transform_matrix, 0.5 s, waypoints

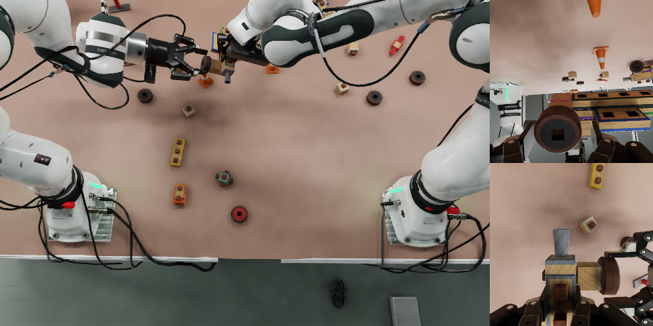R 379 60 189, 0 43 -90, -2 90 43, 32. L 369 133 186, 1 -94 -33, 100 -1 6, 66. Camera -264 -1 1123, 31 1 -95, 1 -100 0
right matrix: -1.000 -0.020 -0.004 0.379 -0.020 0.904 0.427 0.060 -0.005 0.427 -0.904 0.189; gripper: 0.032
left matrix: 0.056 0.998 0.011 0.369 0.330 -0.009 -0.944 0.133 -0.942 0.056 -0.330 0.186; gripper: 0.066

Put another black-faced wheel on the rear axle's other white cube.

right matrix: -1.000 -0.022 -0.003 0.380 -0.021 0.904 0.427 0.062 -0.007 0.427 -0.904 0.191; gripper: 0.000
left matrix: 0.056 0.998 0.003 0.365 0.354 -0.017 -0.935 0.163 -0.934 0.053 -0.354 0.195; gripper: 0.065
